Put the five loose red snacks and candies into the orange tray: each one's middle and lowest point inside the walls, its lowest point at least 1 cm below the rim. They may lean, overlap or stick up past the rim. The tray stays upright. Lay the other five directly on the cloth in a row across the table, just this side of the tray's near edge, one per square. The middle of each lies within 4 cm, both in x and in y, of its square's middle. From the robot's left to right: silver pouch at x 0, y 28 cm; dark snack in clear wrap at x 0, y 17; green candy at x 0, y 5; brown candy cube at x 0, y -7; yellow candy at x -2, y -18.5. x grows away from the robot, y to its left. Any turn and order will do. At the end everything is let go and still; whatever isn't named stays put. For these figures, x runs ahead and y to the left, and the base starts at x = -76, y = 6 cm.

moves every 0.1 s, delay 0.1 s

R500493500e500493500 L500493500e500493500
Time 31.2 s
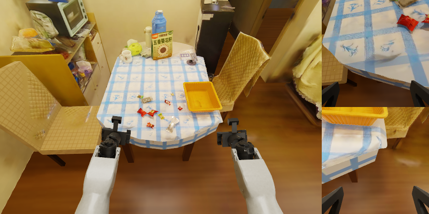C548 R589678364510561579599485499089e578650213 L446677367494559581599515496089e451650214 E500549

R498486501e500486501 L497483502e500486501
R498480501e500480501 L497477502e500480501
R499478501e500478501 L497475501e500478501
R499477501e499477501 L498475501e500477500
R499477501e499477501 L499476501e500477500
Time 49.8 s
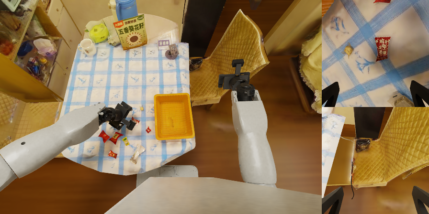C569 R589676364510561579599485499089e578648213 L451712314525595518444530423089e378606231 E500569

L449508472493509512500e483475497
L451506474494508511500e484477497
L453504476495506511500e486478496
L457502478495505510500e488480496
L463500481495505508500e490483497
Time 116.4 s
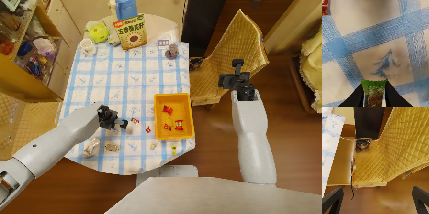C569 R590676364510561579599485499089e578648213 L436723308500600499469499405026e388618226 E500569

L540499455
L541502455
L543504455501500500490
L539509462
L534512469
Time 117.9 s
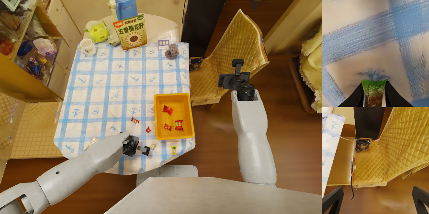C569 R590676364510561579599485499089e578648213 L462734279499600498469498405026e395626213 E500569

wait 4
L500499500500500500526
L500499500500500500526
L500486501500500500523
L500474502500500500505
L498462513500501500500
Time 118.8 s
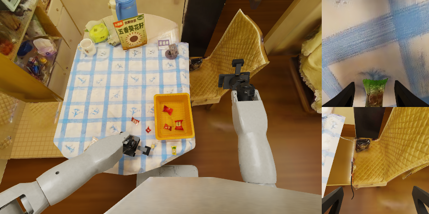C569 R590676364510561579599485499089e578648213 L464729279501600499468499405050e394625215 E500569

L494458525500502501500
L494466543501503501500
L496477556502504500500
L499488559502504500500
L502495556501504500500
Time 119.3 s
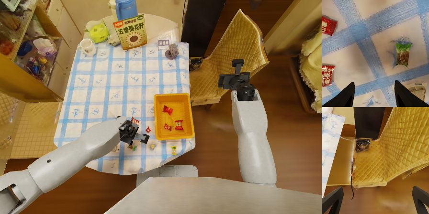C569 R590676364510561579599485499089e578648213 L461717298499600500463499407050e393623224 E500569

L504499551500504500500
L503500546500504500500
L503503534
L501505523
L501504510
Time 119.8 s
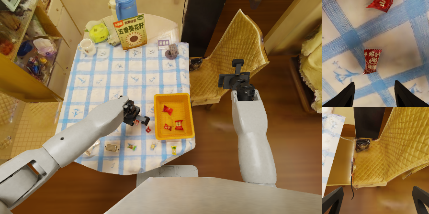C569 R590676364510561579599485499089e578648213 L462717318499600501458500409050e400626236 E500569

L501501502
L500500498
L501500498
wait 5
L501507496499501499500
L502515494
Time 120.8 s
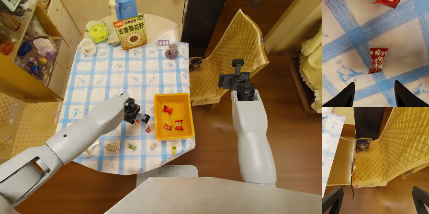C569 R590676364510561579599485499089e578648213 L462719319499600500458500409050e402626238 E500569

L502521495
L502524494
L502523496
L500522498
L499516500
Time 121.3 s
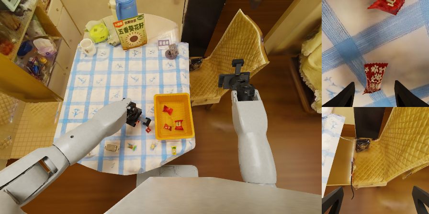C569 R590676364510561579599485499089e578648213 L463730318501600499458500409050e406629238 E500569

L499511499
L499505500
L500501500
hold
hold
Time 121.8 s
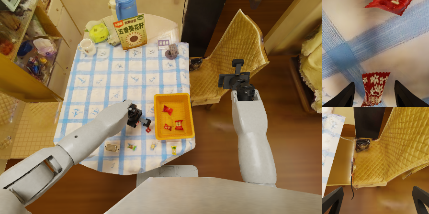C569 R590676364510561579599485499089e578648213 L463733318501600499458499409050e408630238 E500569

hold
L499499500500500501460
L499499500500500500460
L500499500500500500465
L500499500500500500474
L500499500500500500474
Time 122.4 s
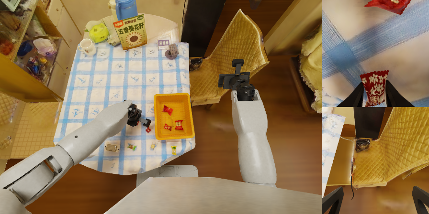C569 R590676364510561579599485499089e578648213 L463733318500600499457499410027e407630238 E500569

L500499500500500500474
L500487500
L501474500
L510458503500498500490
L516450507501496501490
L534456512501495500490
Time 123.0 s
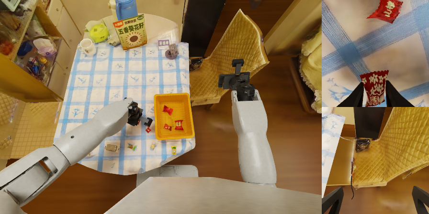C569 R590676364510561579599485499089e578648213 L466723316499600498459498409027e406629239 E500569

L549464517501496499490
L562476520502496499490
L567485520502496499490
L570491517500496499490
L568495517500496499490
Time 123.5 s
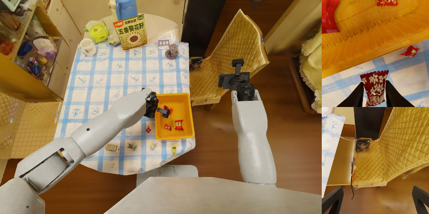C569 R590676364510561579599485499089e578648213 L490711323500600498466498406027e418633247 E500569

L566498520501496499490
L566501520501496499490
L562511517500496500490
L561519516500496499490
L545529512500495499490
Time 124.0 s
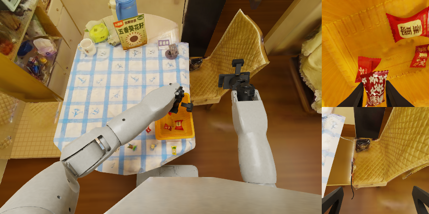C569 R589676364510561579599485499089e578648213 L520715330500600498473498404027e443637257 E500569

L531534507500495500490e545500505
L515529501500497501490
L503522501
L498514502
L499509501
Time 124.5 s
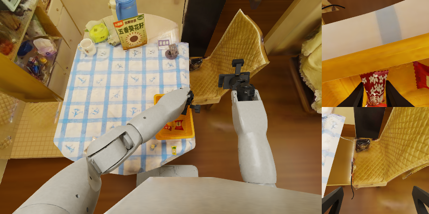C569 R590676364510561579599485499089e578648213 L530729333499600499478499403027e460638258 E500569

L501504500
L502500500
L502497501
L501497501
L500498501
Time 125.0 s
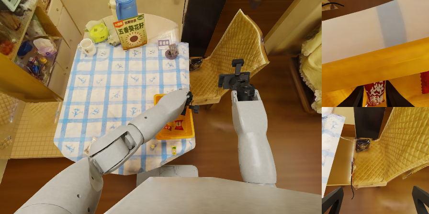C569 R590676364510561579599485499089e578648213 L529731333499600499478499402027e462638259 E500569

L500498501
L500498501
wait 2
L500499500500499500526
L500499500500499499526
L499486500500500499523
L499474500499501499505
L488464495499503496500
L485475495499502496500
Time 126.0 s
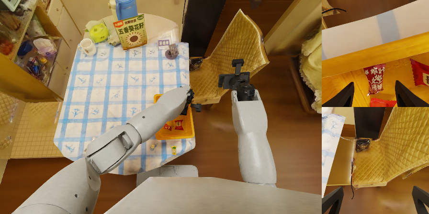C569 R590676364510561579599485499089e578648213 L531724333502600498476499403051e458638258 E500569

L475471491499504495500
L465478480497505494500
L467484476497505494500
L459492474497504495500
L467495479498504497500
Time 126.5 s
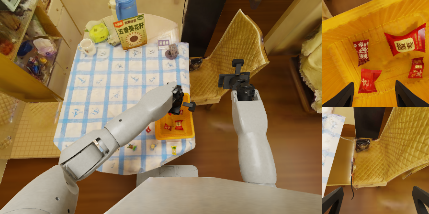C569 R589676364510561579599485499089e578648213 L521711327514599496469500405051e439638253 E500569

L462497472497505495500
L470500480498503496500
L461501473497504495500
L467503480498503497500
L461505471496505494500
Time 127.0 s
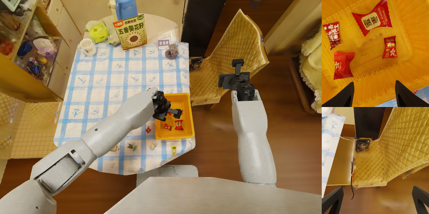C569 R590676364510561579599485499089e578648213 L505709317522597491462500408051e422636243 E500569

L452508468496507492500
L452512466495507491500
L452519470494507494500
L470520480495505495500
L487517490497503495500
